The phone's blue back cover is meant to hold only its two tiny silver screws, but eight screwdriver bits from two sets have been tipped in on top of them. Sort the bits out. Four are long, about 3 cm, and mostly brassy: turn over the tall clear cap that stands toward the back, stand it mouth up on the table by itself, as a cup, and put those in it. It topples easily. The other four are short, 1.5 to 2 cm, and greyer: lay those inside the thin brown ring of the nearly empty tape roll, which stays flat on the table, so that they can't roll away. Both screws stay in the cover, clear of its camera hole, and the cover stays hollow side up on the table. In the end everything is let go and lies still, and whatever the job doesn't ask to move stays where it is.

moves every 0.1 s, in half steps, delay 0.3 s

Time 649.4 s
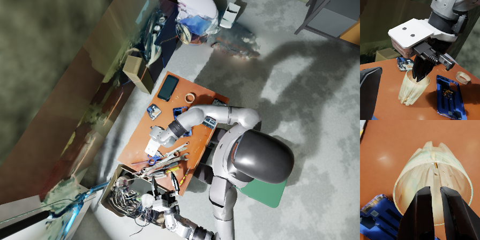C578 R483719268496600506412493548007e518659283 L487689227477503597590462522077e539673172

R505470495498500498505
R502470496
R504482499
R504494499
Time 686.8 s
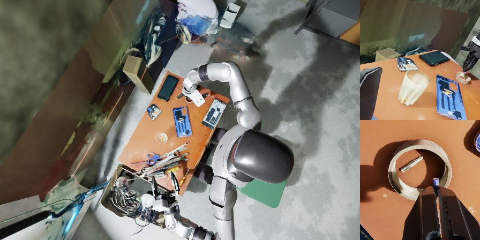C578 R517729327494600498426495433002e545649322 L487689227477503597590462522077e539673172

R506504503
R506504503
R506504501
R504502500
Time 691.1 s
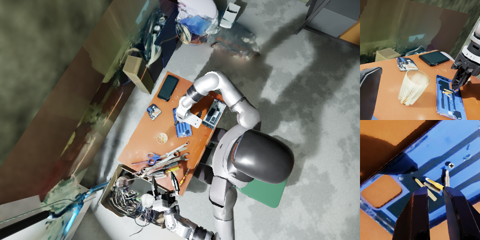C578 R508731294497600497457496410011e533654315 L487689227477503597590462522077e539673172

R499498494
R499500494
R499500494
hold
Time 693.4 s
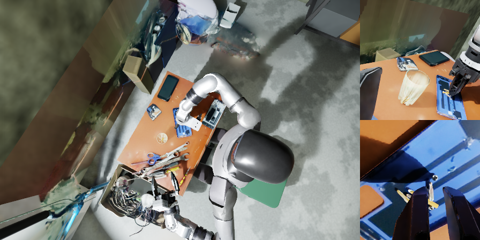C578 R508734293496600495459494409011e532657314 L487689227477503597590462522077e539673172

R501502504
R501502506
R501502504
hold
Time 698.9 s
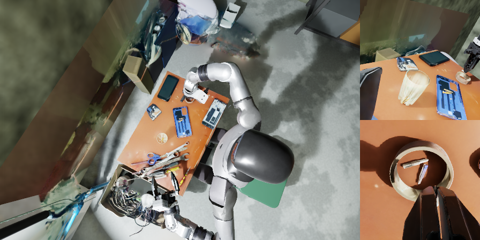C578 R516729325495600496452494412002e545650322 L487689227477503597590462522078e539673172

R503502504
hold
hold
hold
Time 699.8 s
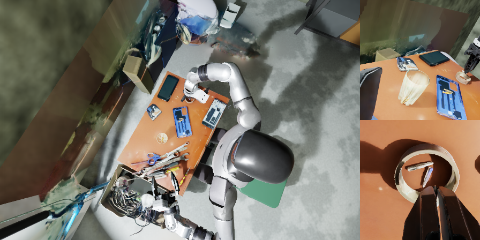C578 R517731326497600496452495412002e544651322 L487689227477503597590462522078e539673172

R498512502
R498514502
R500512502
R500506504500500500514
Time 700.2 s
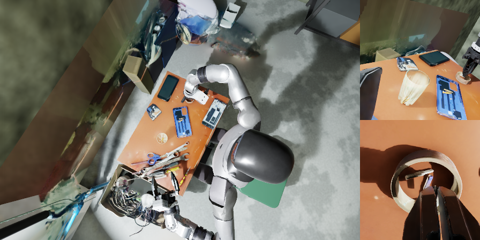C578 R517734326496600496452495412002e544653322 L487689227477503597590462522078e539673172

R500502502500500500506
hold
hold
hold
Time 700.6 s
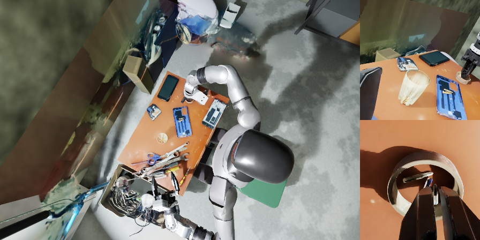C578 R517735326496600497452495412010e543654322 L487689227477503597590462522078e539673172

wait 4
R500488500
R500476500
R500474500
R500478496
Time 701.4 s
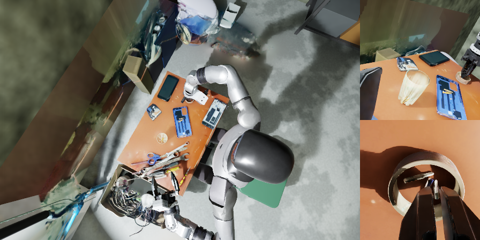C578 R517734326496600497452495412005e544653322 L487689227477503597590462522078e539673172

R500478496
R499484496
R499492496
R499498496
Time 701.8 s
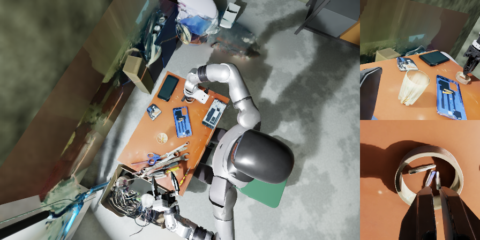C578 R517730327496600497452496412005e544651322 L487689227477503597590462522078e539673172

R498498498
R498498498
R496498498
R496498498
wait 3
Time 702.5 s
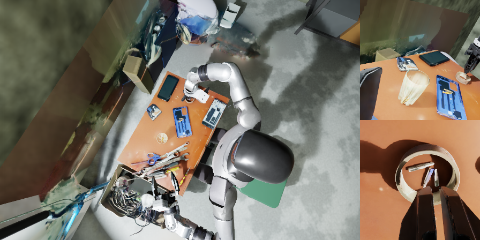C578 R517730326496600497452495412005e545650322 L487689227477503597590462522078e539673172

R489500489500490500500e491500495
R469502458500462502500e470500484
R447502421500428502500e444500467
R437502390500402502500e427500451
R446502379500394500500e425500440
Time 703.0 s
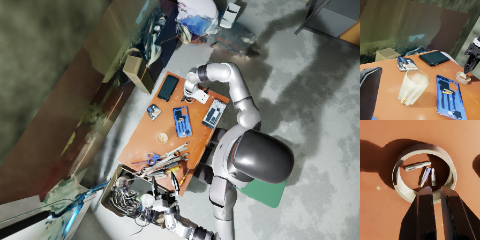C578 R513730321496600496464495407005e540650319 L487689227477503597590462522078e539673172

R463502395502406500500e439500442
R478502429504434500500e461500459
R492500469502466500500e482500480
R497500492502488500500
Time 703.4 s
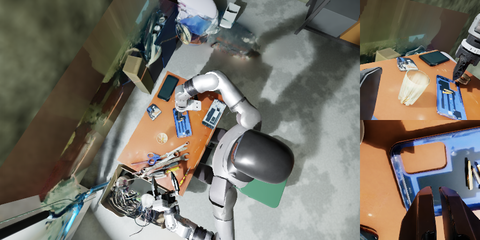C578 R504730303499600493517493402005e531650313 L487689227477503597590462522078e539673172

hold
hold
hold
hold
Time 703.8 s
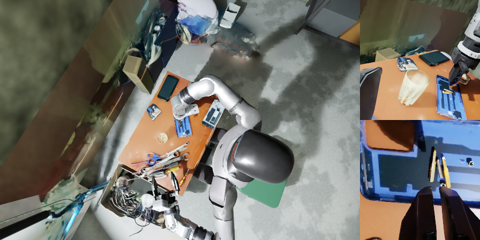C578 R503731299500600494531494405005e528650309 L487689227477503597590462522078e539673172

R498502500
R498506502
R498508502
R498510504
R500510502
R500510504
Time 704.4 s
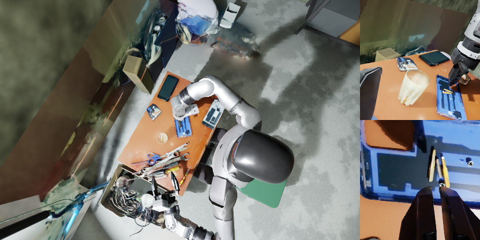C578 R502731299500600495532495405005e527651309 L487689227477503597590462522078e539673172

R500512504
R500512504
R500512504
R499512506
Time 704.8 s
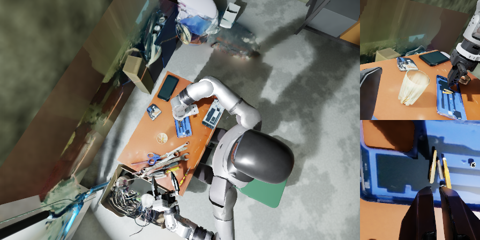C578 R502733299500600495532495405005e527652308 L487689227477503597590462522078e539673172

R499510506
R500508504
R500504504
R502504502
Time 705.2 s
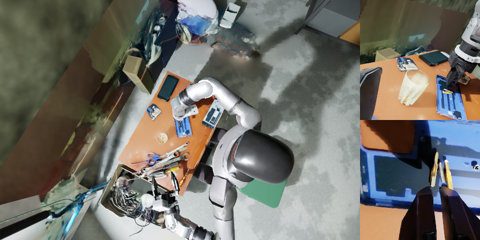C578 R502734299500600495532495405005e527653308 L487689227477503597590462522078e539673172

R502504502
R502504502
hold
hold
hold
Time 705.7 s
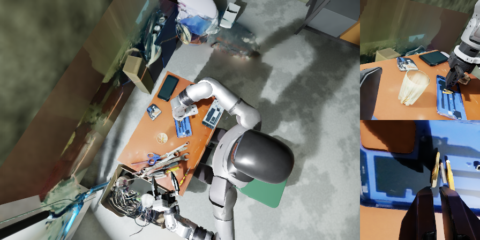C578 R502734299500600495532495405005e527653308 L487689227477503597590462522078e539673172

hold
R500502500
R500506500
R500508502
R500510502
R500510502
R500510500
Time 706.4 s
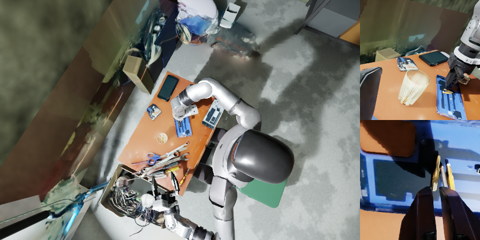C578 R502735299500600495531495405005e527654308 L487689227477503597590462522078e539673172

R498506500
hold
R500500502500500500495
R502500502500500500495
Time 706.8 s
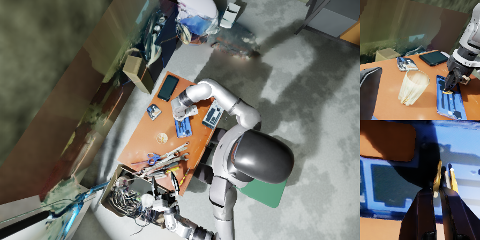C578 R502737299500600495531495405005e526655308 L487689227477503597590462522078e539673172

hold
hold
R502494502
R502488500
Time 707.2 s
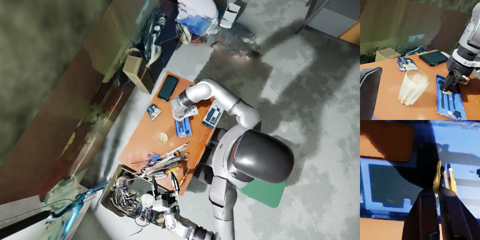C578 R502737299500600494531495405003e526655308 L487689227477503597590462522078e539673172

R500478500
R500468498
R501476494
R501474492
R499470492
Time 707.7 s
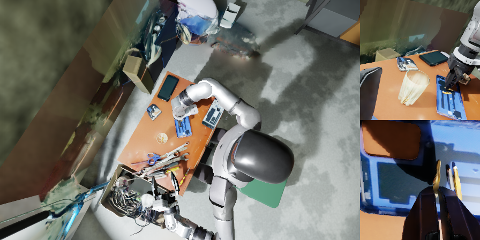C578 R502734300500600496532496405003e527653309 L487689227477503597590462522078e539673172

R497462494
R499462492
R501462492
R501472492
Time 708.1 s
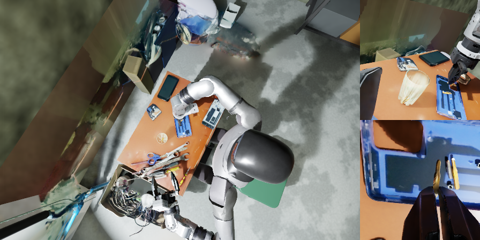C578 R502730300500600496532496405003e528650309 L487689227477503597590462522078e539673172

R501484492
R499494492
R497494494
R497494494
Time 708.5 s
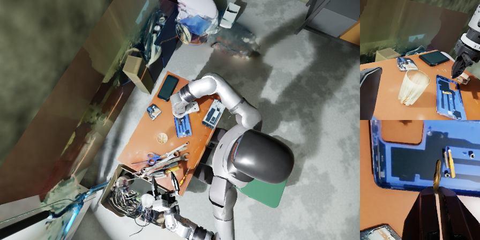C578 R502725300500600496531496405003e528647309 L487689227477503597590462522078e539673172

R497494494
R497496496
R498498498
hold
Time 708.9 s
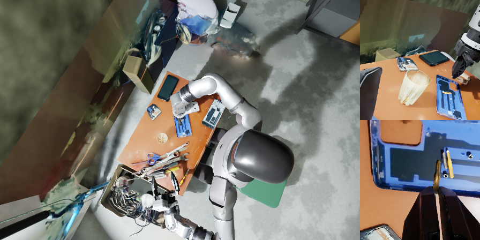C578 R502725300500600495532495405003e529646309 L487689227477503597590462522078e539673172

hold
R494498497500500502498e500500500
R481498488497504508498e496500498
R461496471492510515498e495502493
R439492456489518525498e491502489
R420486446486526533498e490504487
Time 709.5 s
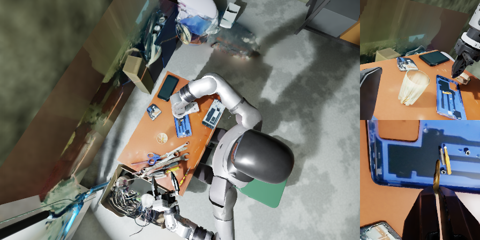C578 R501724299499600494531495405003e528646309 L487689227477503597590462522078e539673172

R409478440483534536498e488504484
R399470439481544538498e486506482
R396462441479554538498e485506478
R399456449478564536498e485506478
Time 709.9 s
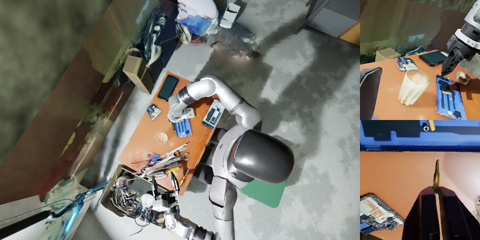C578 R490723291482598489520493402003e526647307 L487689227477503597590462522078e539673172

R410456461478572528498e485506476
R423456474477580519498e485508474
R441464485477584509498e485508474
R467474492476588499498e487508474
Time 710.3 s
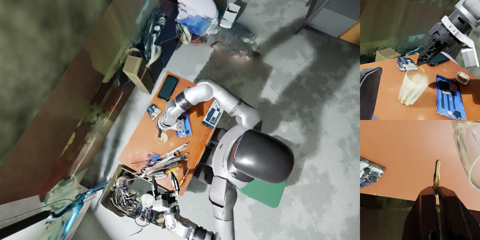C578 R474717281459591490489484402003e524648303 L487689227477503597590462522078e539673172

R489486493477588487498e487508472
R511498495479586477498e487508474
R529504490478580469498e489508474
R544508487478574465498e493506479
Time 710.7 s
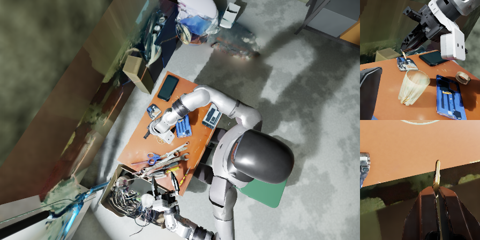C578 R468712278455589501444473422003e521649298 L487689227477503597590462522078e539673172

R553510480481566461498e493506479
R555510475483554462498e494506481
R550506474484544466498e496504485
R541504479487534474498e497502490
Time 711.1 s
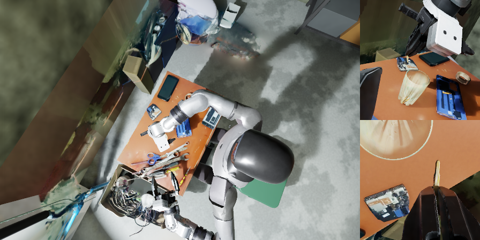C578 R475714275476597506412481457003e519650294 L487689227477503597590462522078e539673172

R526502485492522483498e499502494
R513500494497512492498e498500498
R504498497
hold
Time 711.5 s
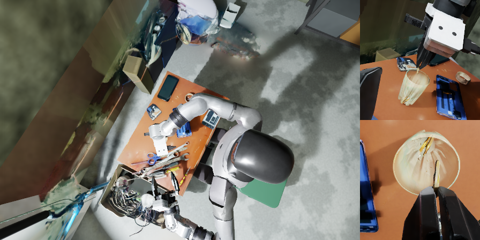C578 R483714271493600502403494478003e519651291 L487689227477503597590462522078e539673172

hold
hold
R498510500
R500524500
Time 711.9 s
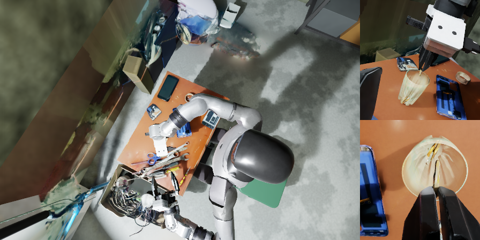C578 R484714271495600502402495480002e519652291 L487689227477503597590462522078e539673172

R500534500
R500532504
R497532506
R497532506
R497536506
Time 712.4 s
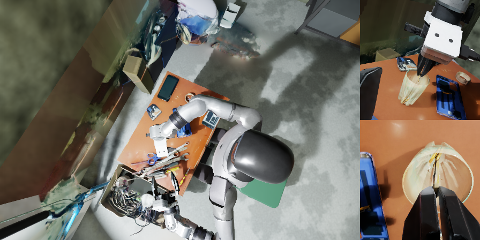C578 R484719270496600501402496481002e518654290 L487689227477503597590462522078e539673172

R499526506
R499520506
R500518504
R500516504502498500514
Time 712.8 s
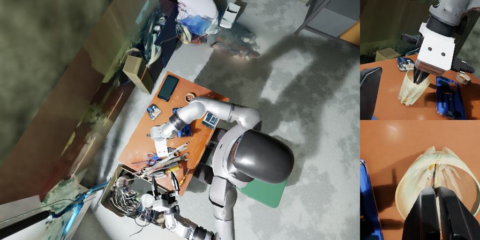C578 R484724270496600501402496481002e518658289 L487689227477503597590462522078e539673172

R500510504502498500506
R500506504
R501504504
R501494504
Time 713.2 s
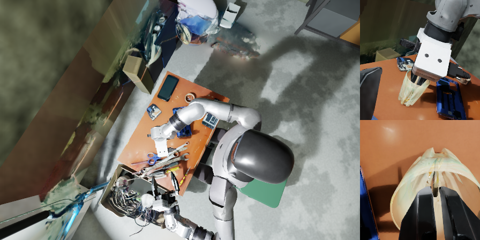C578 R484725270495600501402496481010e518659289 L487689227477503597590462522078e539673172

R501480504
R502470502
R502470500
R502472496
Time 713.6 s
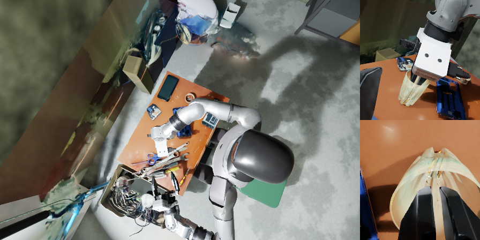C578 R483723270495600502402495480006e518657289 L487689227477503597590462522078e539673172

R502470498
R502466498
R502476496
R502476496498500500515
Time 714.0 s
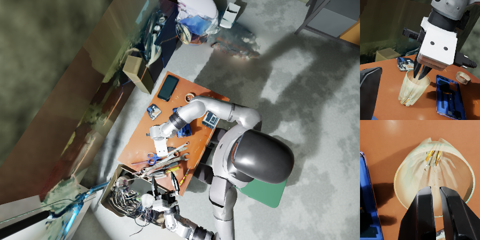C578 R483719271494600502402495479006e518654290 L487689227477503597590462522078e539673172

R502472498498500500515
R502470496498500500508
R502482496
R502492498
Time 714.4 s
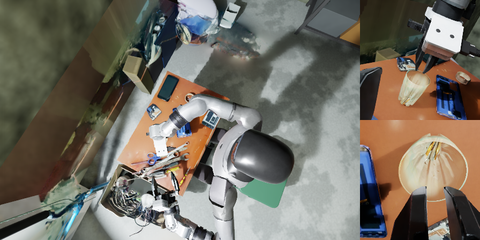C578 R483714271494600502402495479019e519651291 L487689227477503597590462522078e539673172

hold
hold
hold
hold
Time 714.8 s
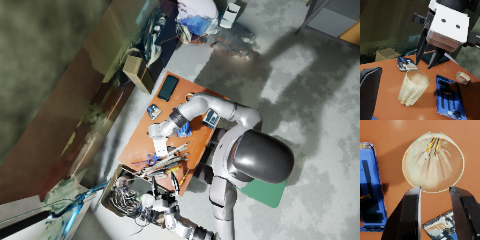C578 R484712271495600502402495479020e519650292 L487689227477503597590462522078e539673172

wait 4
R499504508502498502500e501500504
R498514532507490505500e506500519
R504530565513480510500e513498540
R521548593517470510500e521498557
R546562602515464506500e532498570
R575572592510460497500e538502571
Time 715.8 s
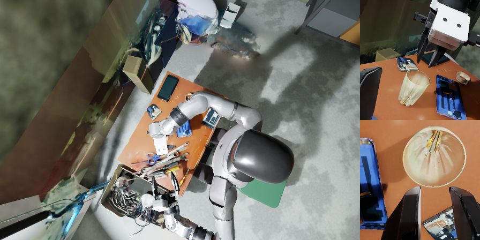C578 R484714278490599505404492475020e521649297 L487689227477503597590462522078e539673172

R598574574501460490500e542504566
R611568546492464485500e544504556
R606556523486472484500e537502543
R582538508488480486500e525502527
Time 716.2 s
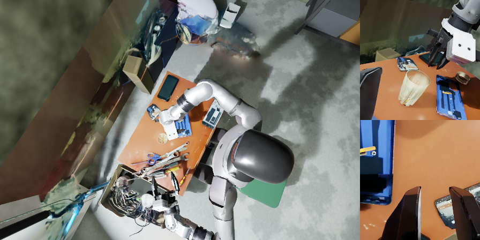C578 R495724295489599507410493456020e527648308 L487689227477503597590462522078e539673172

R546522500493488491500e511502511
R523514497497494494500
R512508499
R510508499
